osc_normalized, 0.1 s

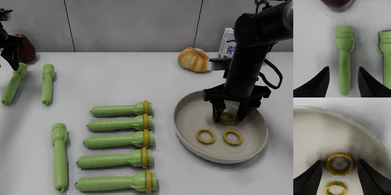R 387 -211 20, -3 -1 -100, 8 -100 0, 52. L 509 350 72, 12 2 -99, 5 -100 -1, 39. Camera 10 -10 429, 73 -1 -68, 0 -100 1

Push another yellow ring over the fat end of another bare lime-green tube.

[0.000, 0.000, 0.000, 0.000, 0.000, 0.000, -0.03, 0.000, 0.000, -0.012, 0.000, 0.000, 0.000, 0.19]
